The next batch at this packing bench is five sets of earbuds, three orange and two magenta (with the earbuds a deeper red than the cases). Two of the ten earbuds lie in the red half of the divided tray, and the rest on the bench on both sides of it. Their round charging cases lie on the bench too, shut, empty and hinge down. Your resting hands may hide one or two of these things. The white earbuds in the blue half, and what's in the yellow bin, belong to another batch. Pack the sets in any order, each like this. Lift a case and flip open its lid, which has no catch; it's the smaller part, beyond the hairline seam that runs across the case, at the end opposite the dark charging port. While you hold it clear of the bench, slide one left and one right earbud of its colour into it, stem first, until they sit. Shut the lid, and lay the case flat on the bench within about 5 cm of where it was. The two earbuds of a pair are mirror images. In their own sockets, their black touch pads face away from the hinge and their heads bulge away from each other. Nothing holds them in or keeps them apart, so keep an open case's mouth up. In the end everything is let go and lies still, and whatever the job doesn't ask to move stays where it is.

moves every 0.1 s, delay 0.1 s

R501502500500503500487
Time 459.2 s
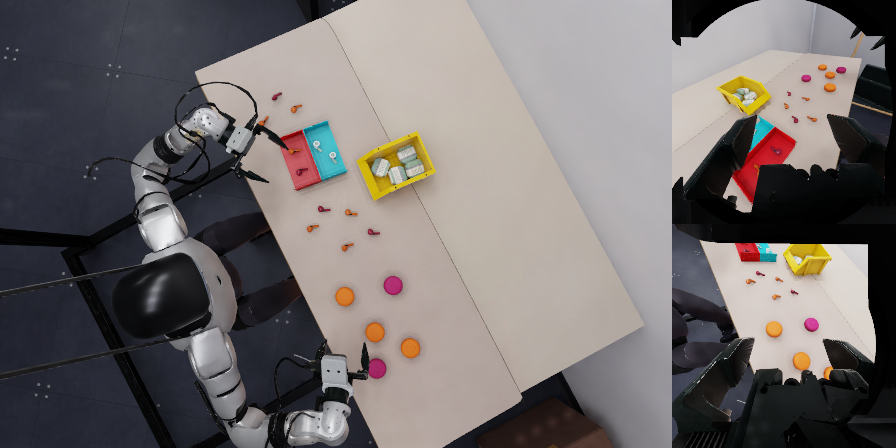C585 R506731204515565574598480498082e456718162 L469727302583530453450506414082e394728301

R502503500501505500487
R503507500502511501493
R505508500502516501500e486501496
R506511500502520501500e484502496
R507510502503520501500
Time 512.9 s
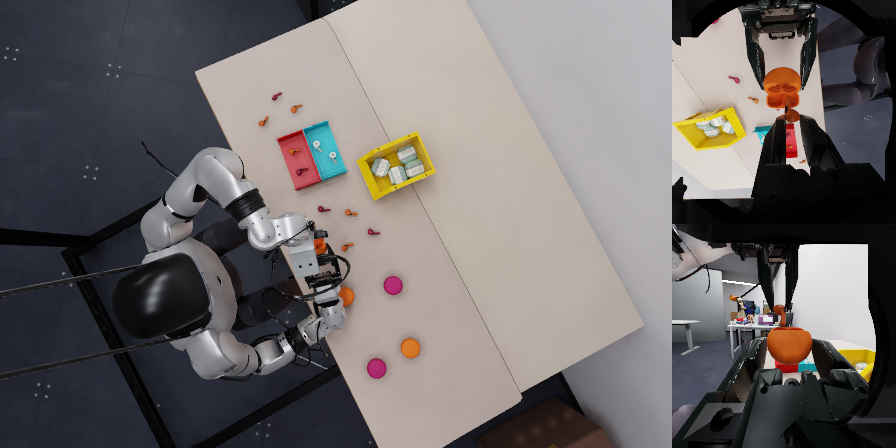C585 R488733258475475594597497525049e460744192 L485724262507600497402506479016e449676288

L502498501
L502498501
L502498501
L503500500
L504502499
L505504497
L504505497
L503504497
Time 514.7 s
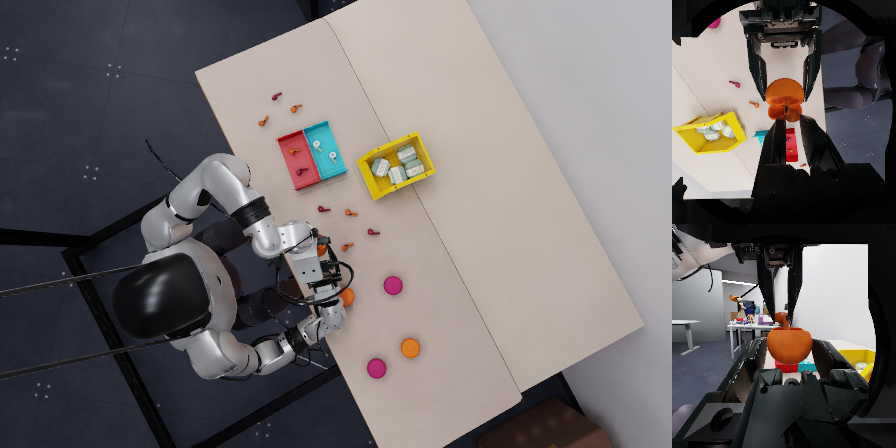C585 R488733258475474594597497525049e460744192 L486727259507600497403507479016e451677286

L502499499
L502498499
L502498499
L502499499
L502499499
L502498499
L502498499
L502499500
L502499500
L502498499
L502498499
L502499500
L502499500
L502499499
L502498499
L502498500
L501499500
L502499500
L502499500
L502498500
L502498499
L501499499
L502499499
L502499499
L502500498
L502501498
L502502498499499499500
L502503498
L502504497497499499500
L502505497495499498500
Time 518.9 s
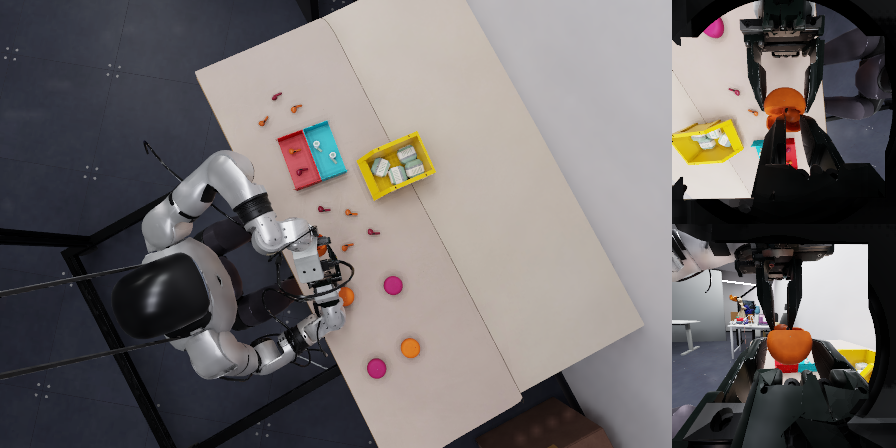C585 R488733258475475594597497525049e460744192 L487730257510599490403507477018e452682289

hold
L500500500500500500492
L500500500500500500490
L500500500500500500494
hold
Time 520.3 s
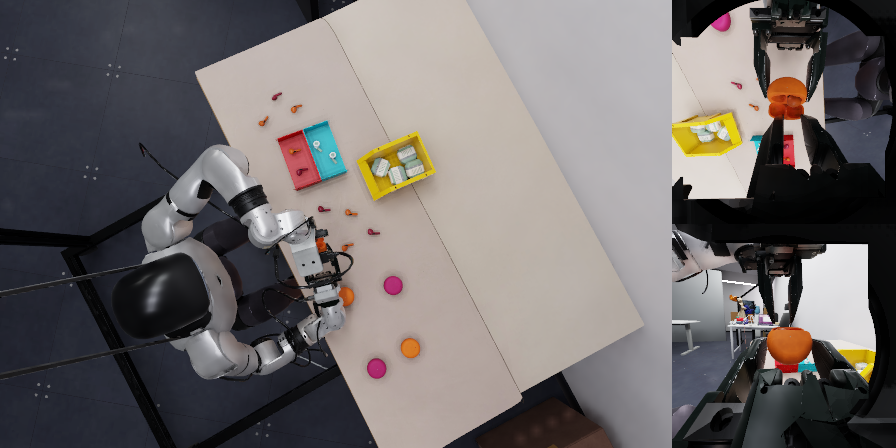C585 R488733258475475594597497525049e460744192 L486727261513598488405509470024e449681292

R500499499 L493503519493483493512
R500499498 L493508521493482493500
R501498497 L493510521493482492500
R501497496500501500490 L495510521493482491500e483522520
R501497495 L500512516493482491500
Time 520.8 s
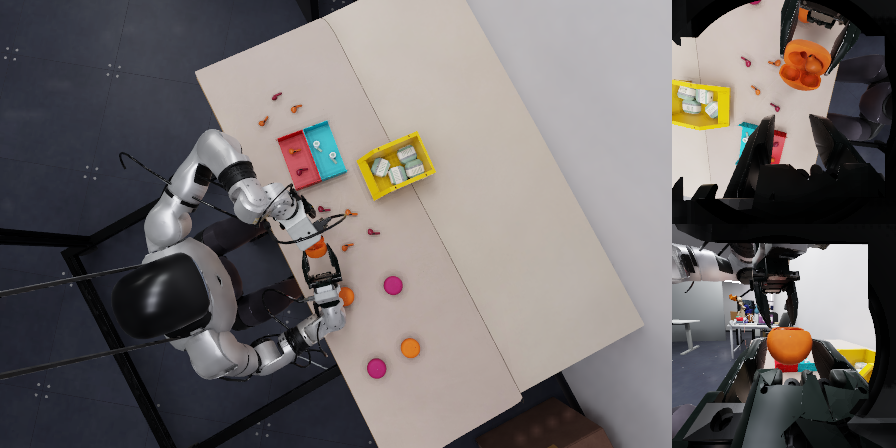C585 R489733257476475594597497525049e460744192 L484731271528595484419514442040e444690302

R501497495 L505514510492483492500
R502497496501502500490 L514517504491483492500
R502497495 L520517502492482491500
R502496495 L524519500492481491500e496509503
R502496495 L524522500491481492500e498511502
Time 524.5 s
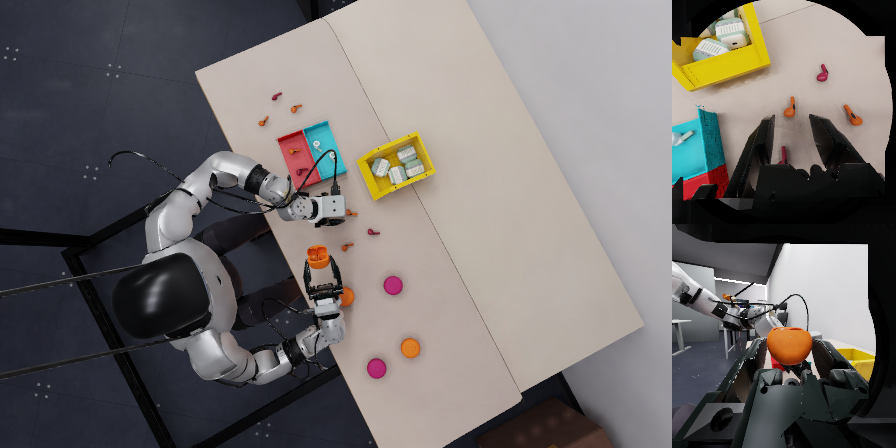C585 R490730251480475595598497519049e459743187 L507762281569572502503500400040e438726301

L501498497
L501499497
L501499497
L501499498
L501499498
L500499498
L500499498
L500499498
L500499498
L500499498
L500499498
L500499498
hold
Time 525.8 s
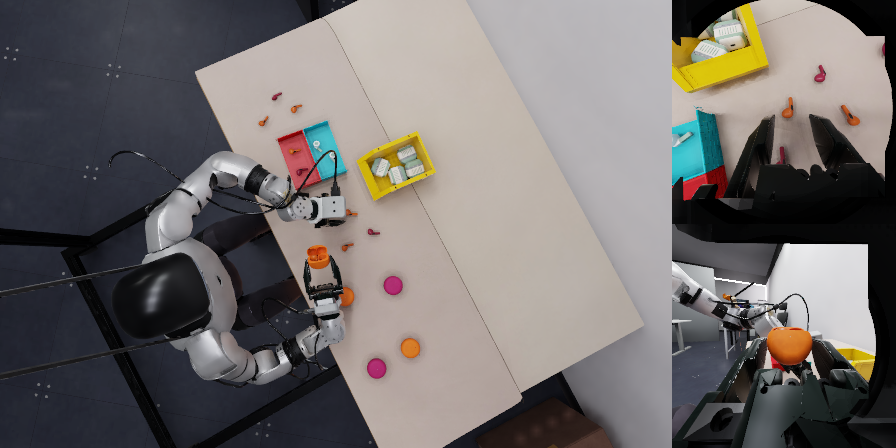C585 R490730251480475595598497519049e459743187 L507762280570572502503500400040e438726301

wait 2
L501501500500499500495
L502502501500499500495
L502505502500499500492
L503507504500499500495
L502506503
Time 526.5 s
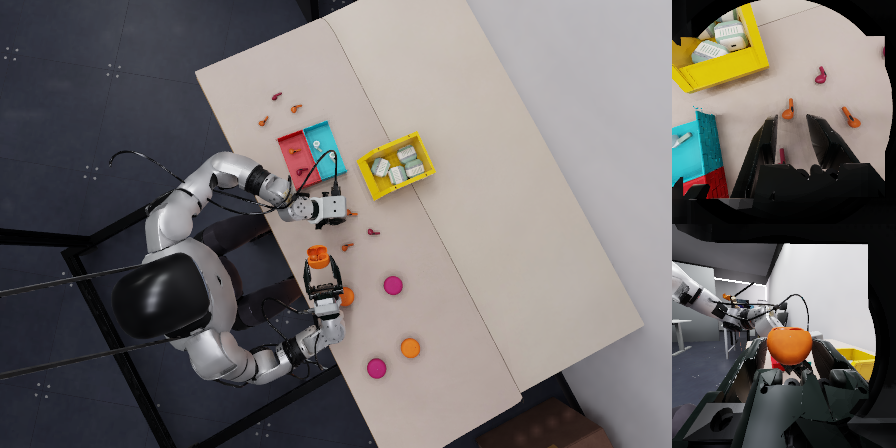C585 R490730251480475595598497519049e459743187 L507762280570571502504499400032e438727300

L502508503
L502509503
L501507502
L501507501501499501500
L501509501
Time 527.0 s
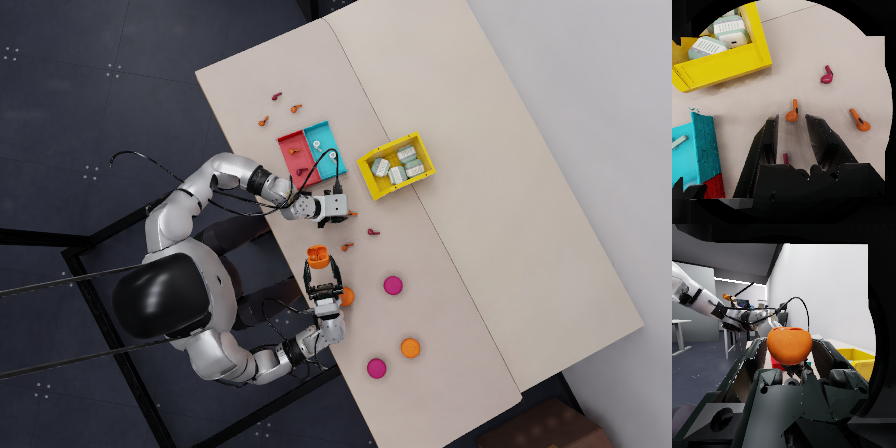C585 R490730251480475595598497519049e459743187 L508765282570571502504499400031e438727300

L501508501
L501507501
L501507500
L501507500
L500506500
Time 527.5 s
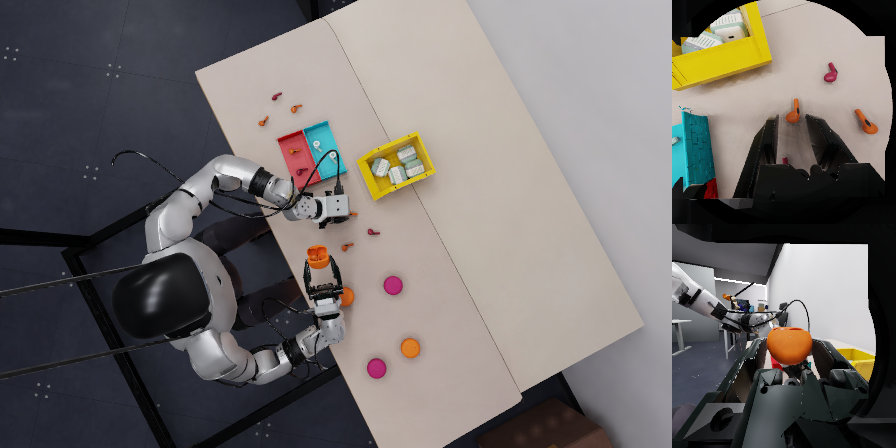C585 R490730251480475595598497519049e459743187 L509767282570571503505499400031e439728299

L499505500
L499505500
L499505500
L500505500
L499505499
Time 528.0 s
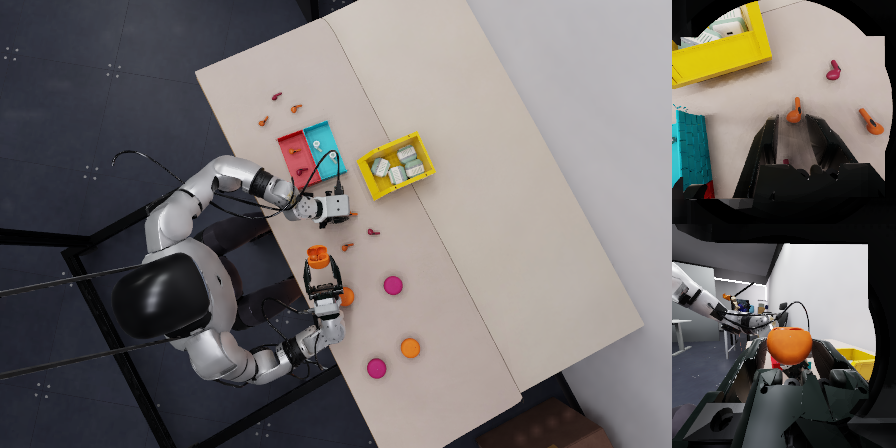C585 R490730251480475595598497519049e459743187 L509768282570571503505499400031e439729299

L499505500
L499504500
L500504500
L499505499
L499505499
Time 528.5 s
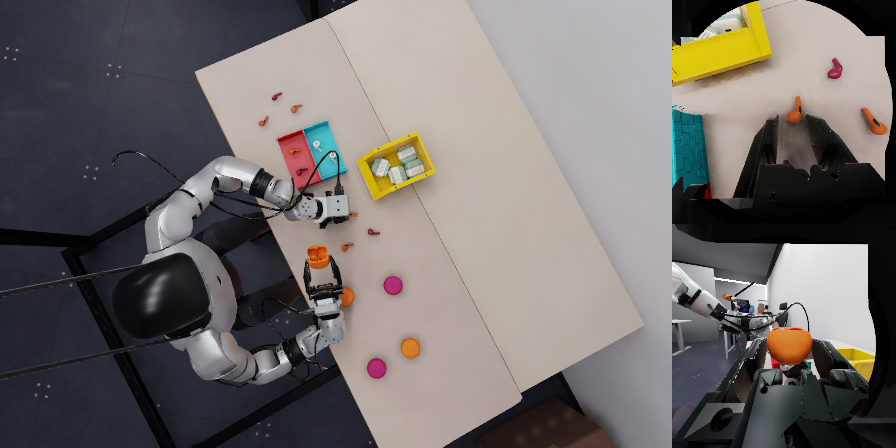C585 R490730251480475595598497519049e459743187 L509769282570571503505499400031e439729298

L499505500
L499505500
L499506500
L498507500
L500500500500500500500
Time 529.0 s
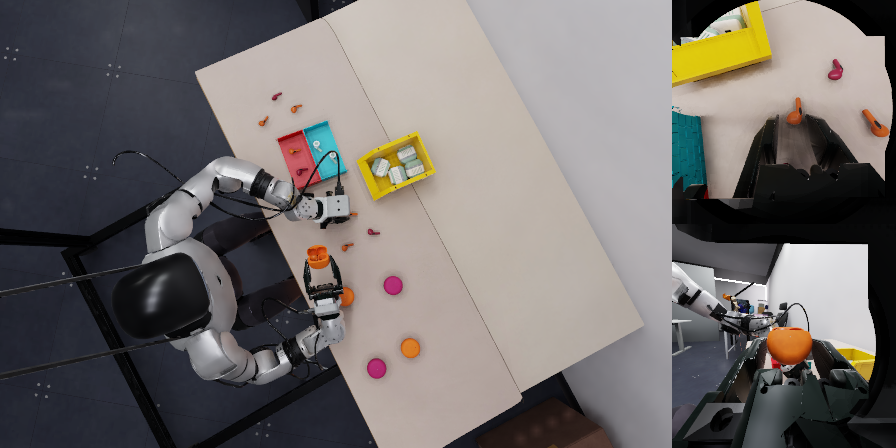C585 R490730251480475595598497519049e459743187 L510769282571570503506499400031e439729298

L500500500
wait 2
L500501500500500500495
L500500500500500500495
L499500500500500500490
L499501500500500500490
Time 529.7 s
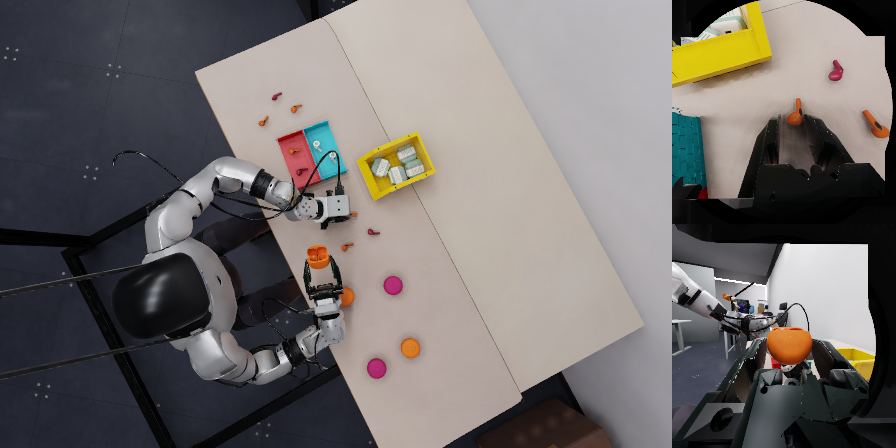C585 R490730251480475595598497519049e459743187 L510769282571570503506499400025e439729298

L500500500500500500490
L500501500500500500491
L500501500500500501492
L500500500500500500493
L500501500500500501495
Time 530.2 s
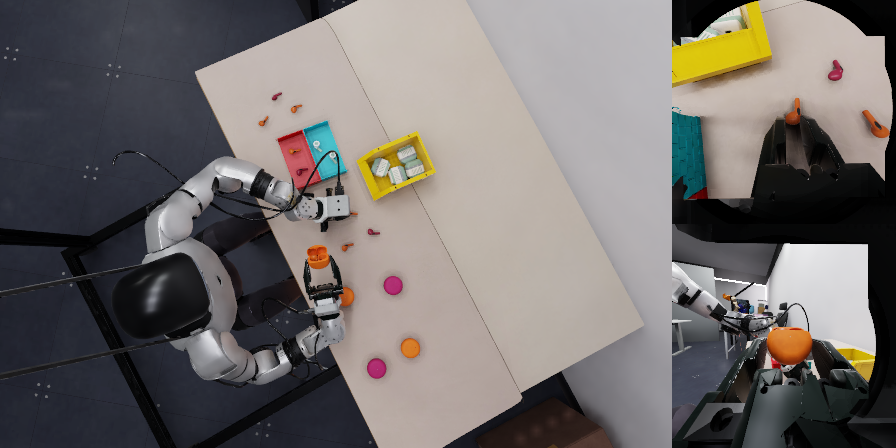C585 R490730251480475595598497519049e459743187 L510769282571570503506499400016e439729298

L500496500500500500505
L499493500
L496481499502505503500
L493470499504510505500
L488464496505515507500
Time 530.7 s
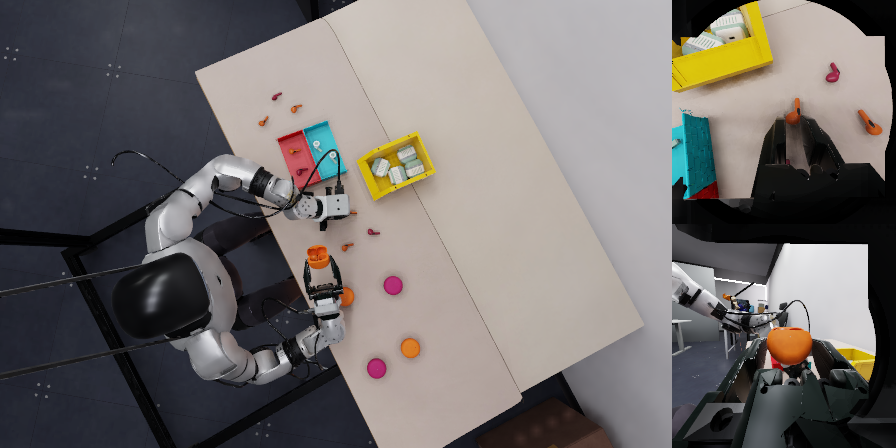C585 R490730251480475595598497519049e459743187 L509765282570571503503501400016e439727300

L483465493506518509500
R500500501 L479466491506519510500
L476467490506519511500
R500501502 L474468491506519511500
R499501503 L474468492506519511500e504471502
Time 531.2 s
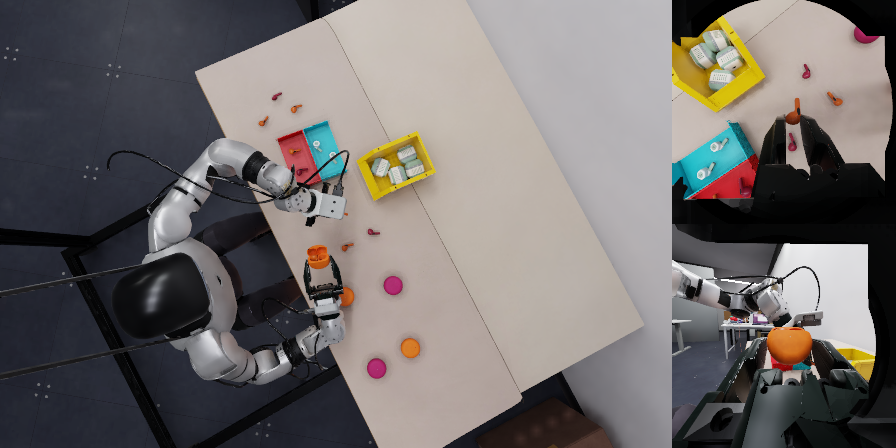C585 R490730251481475595598497519049e459743187 L503749280560579493476510403016e441713304

R499503505 L473470494506518511500e500463503
R498503507500498500490 L472470495506518512500
R498504507 L472474498507517512500
R497505507 L470479496507517514500
R497505508500498500490 L477481496507517513500
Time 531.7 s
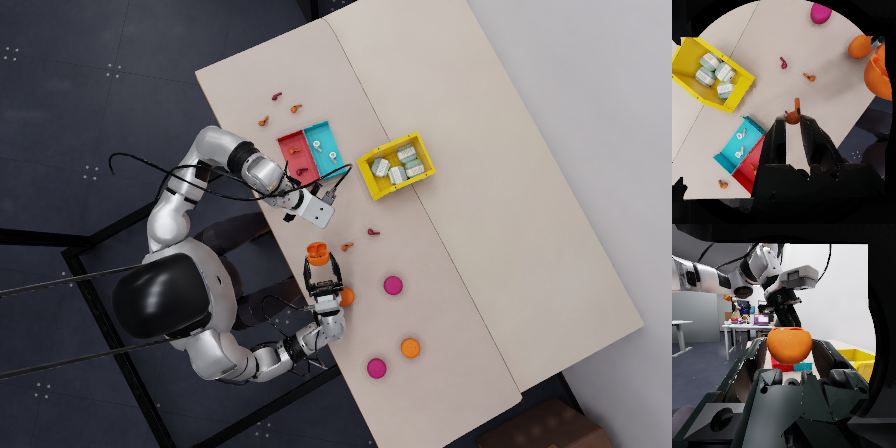C585 R490730253480475595598497520049e459743188 L492733277546588486448514416016e441695305

R497504508 L484479496508517511500e503470489
R497504508500497500490 L495482494508516509500
R497504507 L499489494509515510500
R497504507 L505491493509514509500
R497504506499498499490 L506491493508514509500
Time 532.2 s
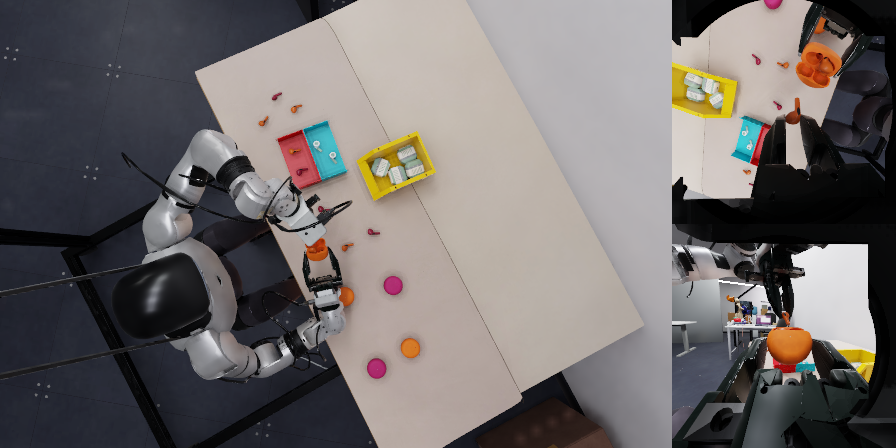C585 R489732256478474594597498523049e460744190 L486724271527595485423511437016e444683299

R498503506 L506495494507512509500
R498503505 L506497495507511508500
R498502503 L506498499504506505500
R498501503 L506499500503505503500
R498501502 L506500499503505503500
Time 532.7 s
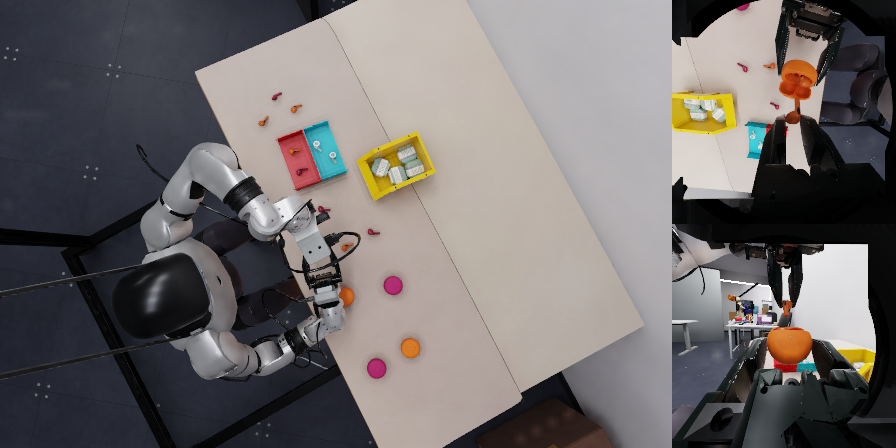C585 R489732257477475594597497524049e460744191 L487722266512599489411506455016e446675290

R498501502 L506500499503504502500
R498501502 L506501500503503501500
R498501502 L506501500503503501500
R498501502 L505501500503502501500
R499501502 L506500501503501500500
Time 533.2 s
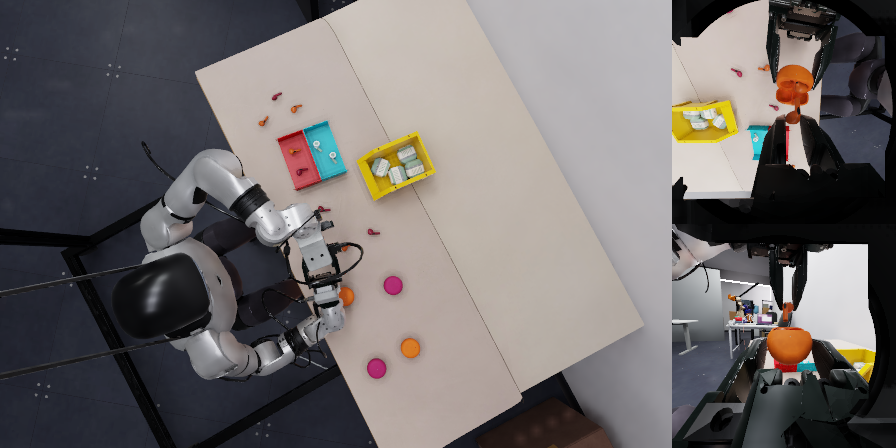C585 R489733257476475594597497524049e460744192 L488724263506599492407503464016e449675287

R499501502 L505501501502501500500
L505500501502501500500
L505500502
L505499503
L505498503
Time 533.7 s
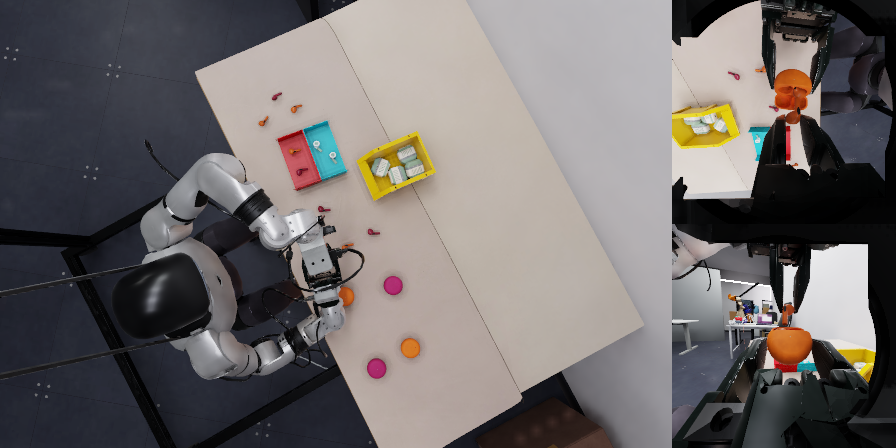C585 R489733258476475594597497524049e460744192 L488725262504600494405502468016e450675285

L505498504
L505498504
L504498504
L504498504
L504498504
L504498504
L504498504
L504498504
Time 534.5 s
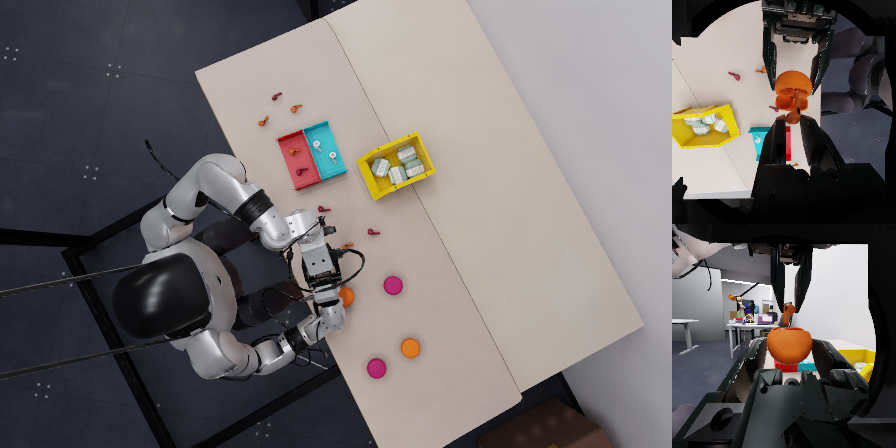C585 R489733258476475594597497524049e460744192 L488725262504600494405502468016e450675285

L504498503
L502499502
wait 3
L502502499500501500500
L503504498
L503506496
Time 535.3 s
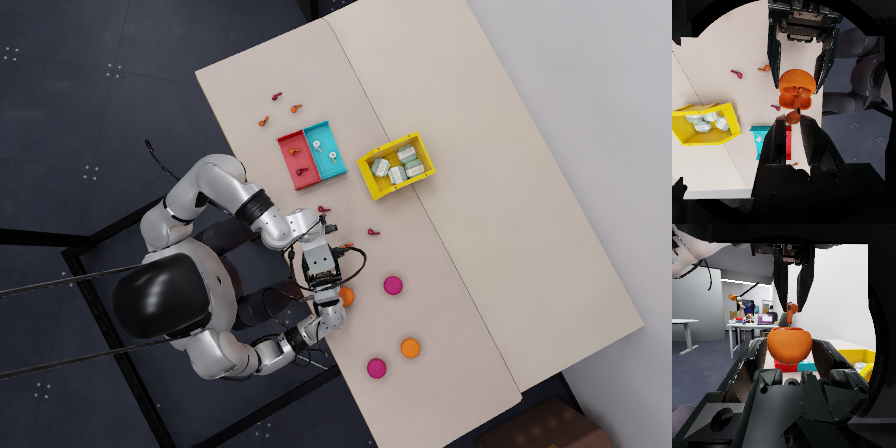C585 R489733258476475594597497524049e460744192 L489724263505600494406503467016e450675285

L502507496
L501506496
L501505495
L501503494
L501502493
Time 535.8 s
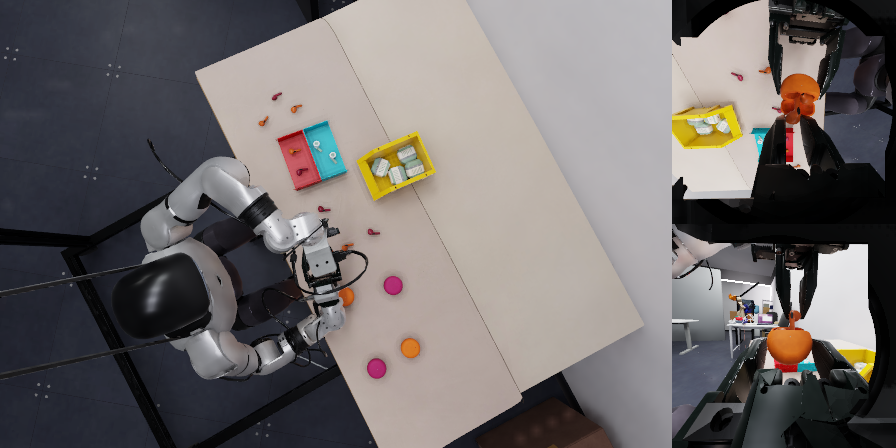C585 R489733258476475594597497524049e460744192 L490727261505600495405503468016e452676284

L500501494
L500500494
L500500496
L500500496
L499500497
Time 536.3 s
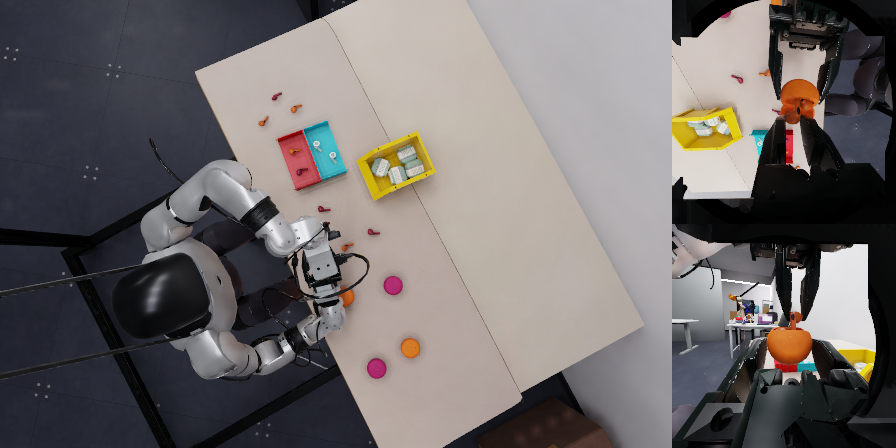C585 R489733258476475594597497524049e460744192 L491727260505600495406503467016e452676283

L499500497
L499500497
L499500498
L499500497
L499500497
L499500498
L499500498
L499500498
L499500498
L499500497
L499500498
L499500498
L500500498
L500500498
L500500498
L499500498
L499500498
L500500498
hold
hold
L500501498
L500501498
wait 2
L500501498
L499501497500501499500
L499502497
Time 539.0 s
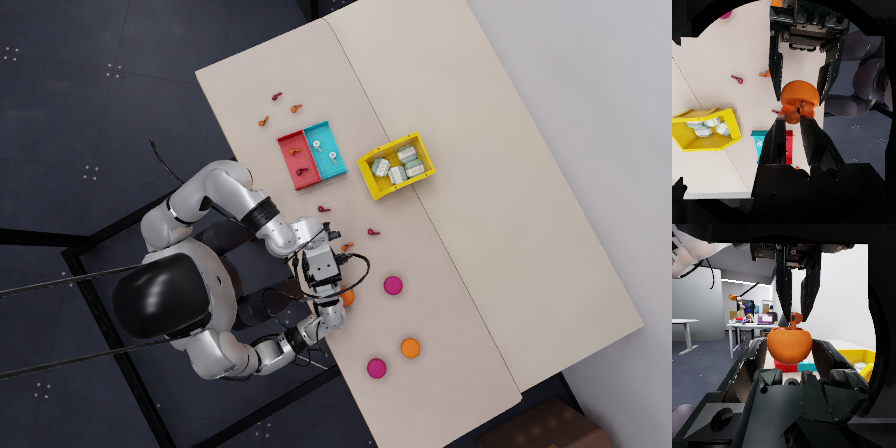C585 R489733258476475594597497524049e460744192 L491727260505600495406503467016e453677283

L499502497
L499503497
L499503497499501500500
L500503498497501500500
L500503499495501500500
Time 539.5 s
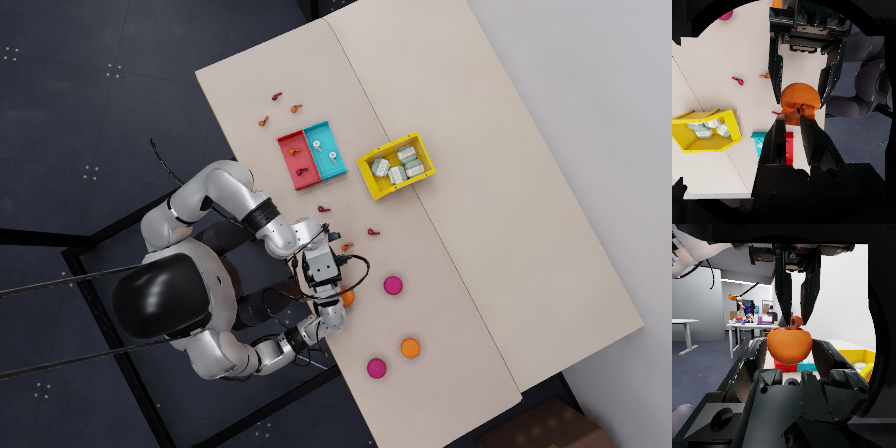C585 R489733258476475594597497524049e460744192 L491728259506600494406504467016e453677283

L500502499495501499500
L500501499495501499500
L500501499497501499500
L500502499497501499500
hold
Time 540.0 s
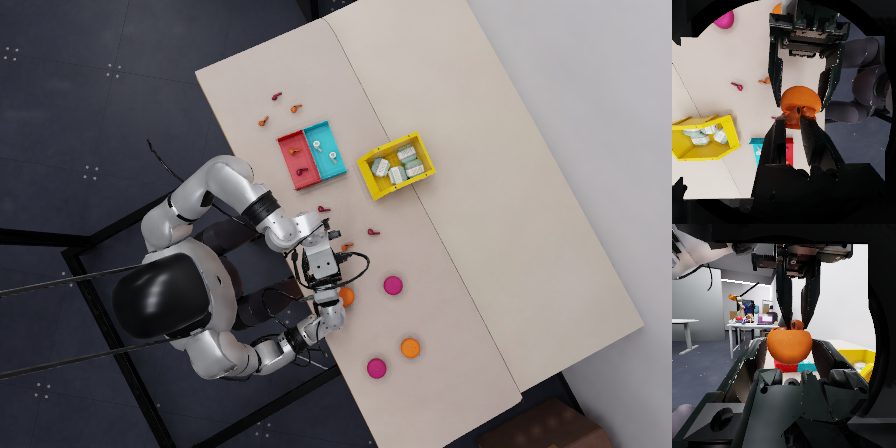C585 R489733258476475594597497524049e460744192 L491729259507599488405503467016e453679286

hold
hold
hold
hold
hold
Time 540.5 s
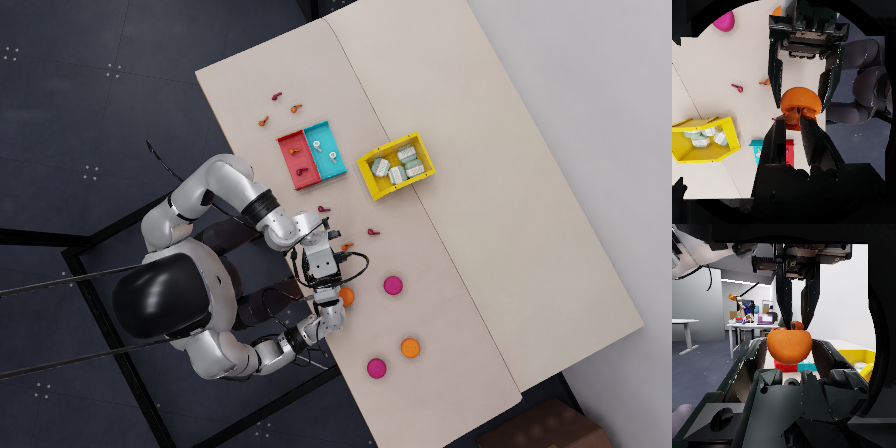C585 R489733258476475594597497524049e460744192 L491730259508599486405503468016e452680286

L500499500500500500514
L501500500
L501500501
L501500501500499501492
L501501501500499501491
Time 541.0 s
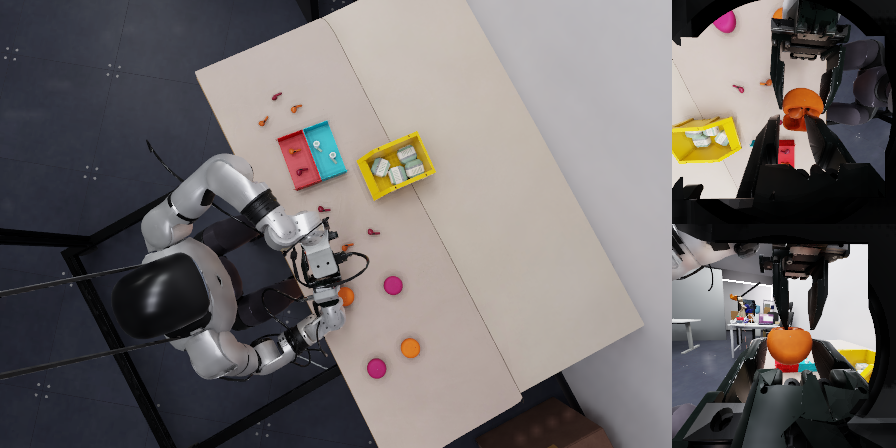C585 R488733258475475594597497525049e460744192 L492729258508599486405503468027e452680286

L502501501501499500495
L503501501
L504502502
L503500504
L503499505
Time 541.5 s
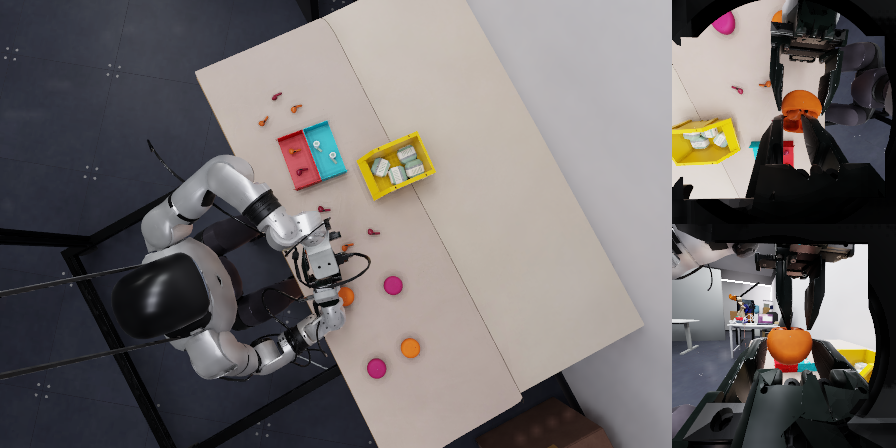C585 R488733258476475594597497524049e460744192 L492729258507599485405502468020e453680286

L502498506
L501495507
L498492509499501499495
L495491510497503498495
L493494508496505498491
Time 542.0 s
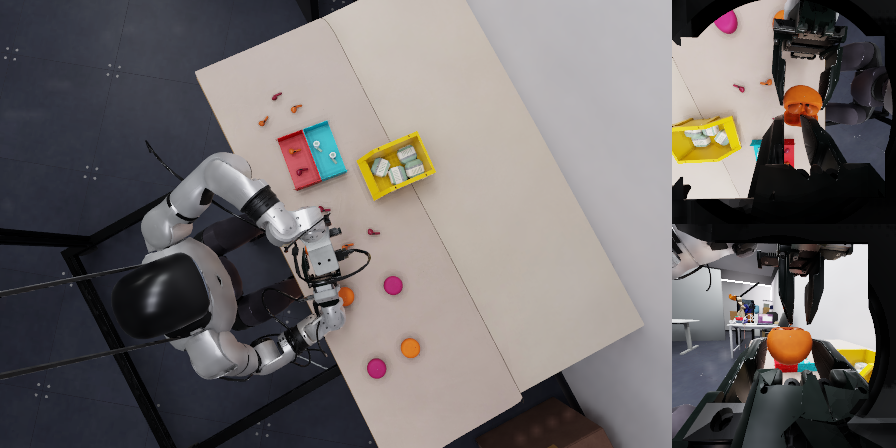C585 R488733258476475594597497524049e460744192 L492727260508598483405502468017e451679288

L493497504495506498492
L492498502494506499494
L494499501496504499495
L495499499497504499495
L495500499496504499500
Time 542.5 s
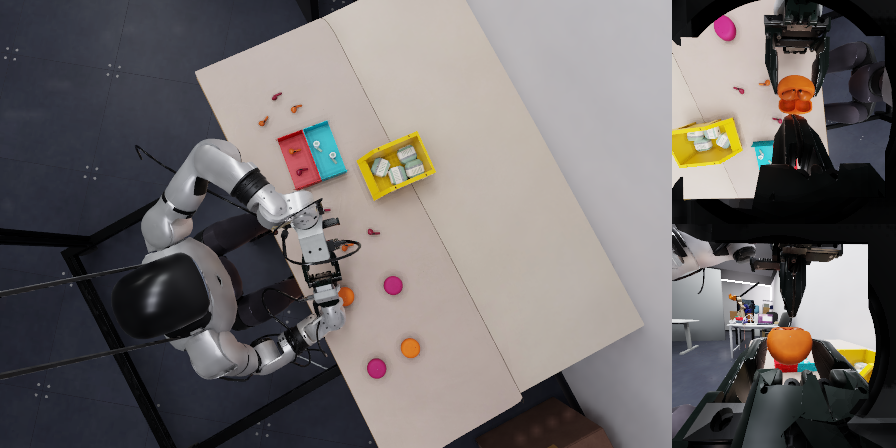C585 R488733258476475594597497524049e460744192 L489726262509597476403503474000e447679294

L497500500497502500500
hold
L500501498500501500505
L500500499
hold
L499504502496500500500
L498508506492500499500
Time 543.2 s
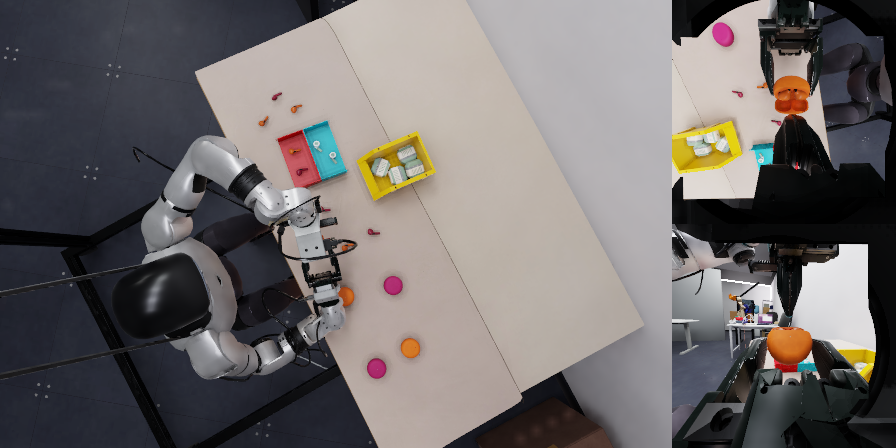C585 R488733258476475594597497524049e460744192 L488726263509596472403503476000e445680296

L497512508490501498500
L498513508489502497500
L499513502491502497500
L501512498493502497500
L501508493496502498500
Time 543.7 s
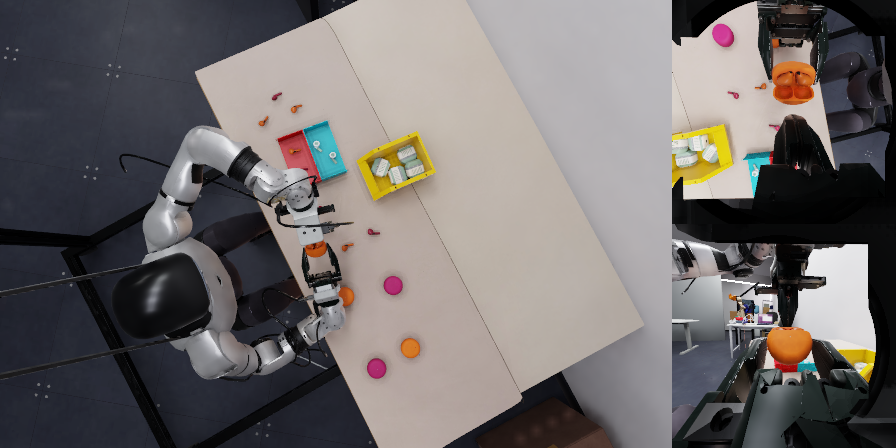C585 R488733258476475594597497524049e460744192 L487732266512591459403501475000e441686302

L502505492
L501499492
L500496493
L500492494
L501490493
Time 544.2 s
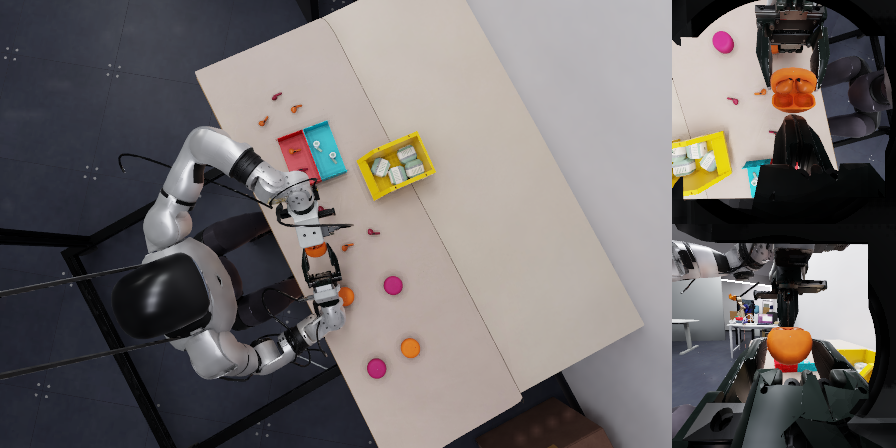C585 R489733258476475594597497524049e460744192 L488733264513589457403502476000e442687302

L501491493501501500500
L501491490502501500500
L501492488503501501500
L502494487503501501500
R499499501 L501496487504502502500
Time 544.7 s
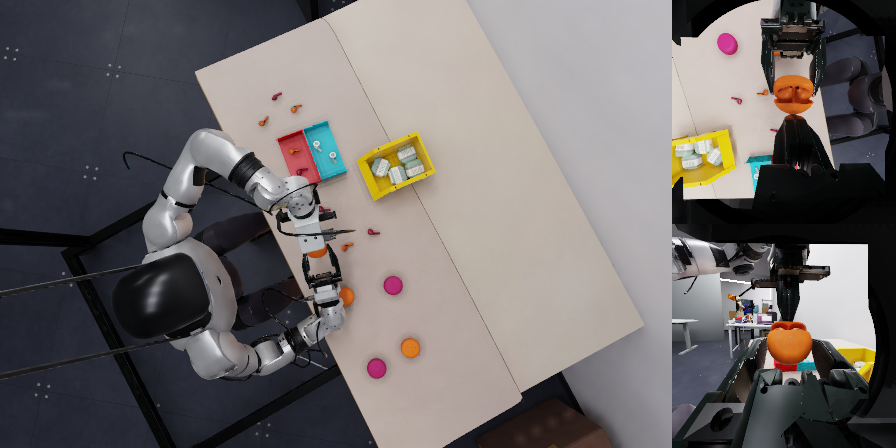C585 R489733257477476594597498524049e460744192 L488729263513591461403503474000e443685300

R498497501 L501498487504502502500
R499496501 L500500490505501503500
R499496501 L500502494506499503500
R500497500 L500500495506499502500
R500497500 L500499494506500502500
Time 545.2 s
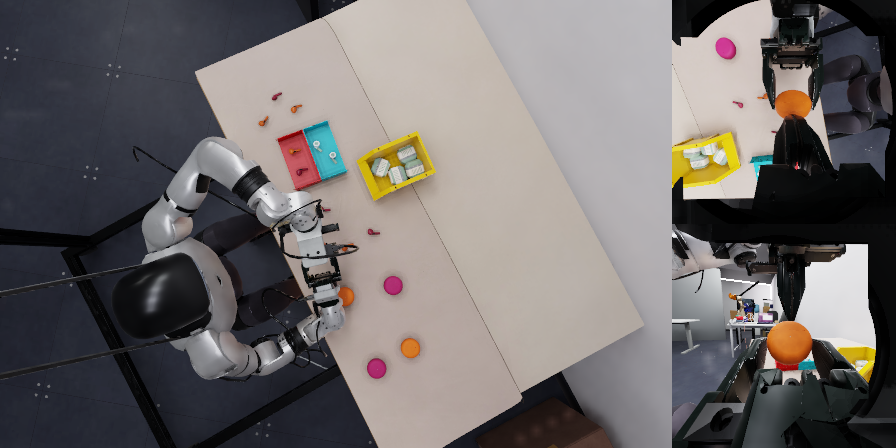C585 R488734258476476594597498524049e460744192 L489728258511594467403503477000e447682295

R501497500 L500498494506499503500
R501497500 L500497495506499503500
R501498500 L501494498507498502500
L501491499508498502500
L501490502507498502500
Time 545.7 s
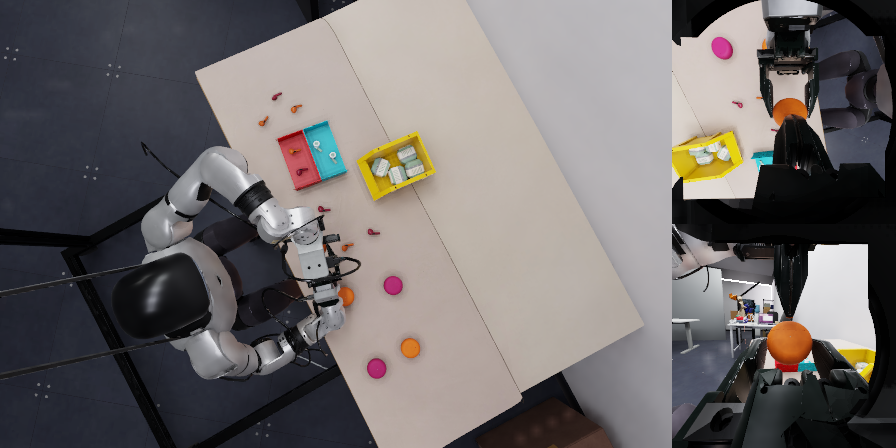C585 R488733258475475594597497525049e460744192 L489726254508597475403502478000e450679289

L502491504505498501500
L502495505503498500500
L502499503
L501500503
L501500503
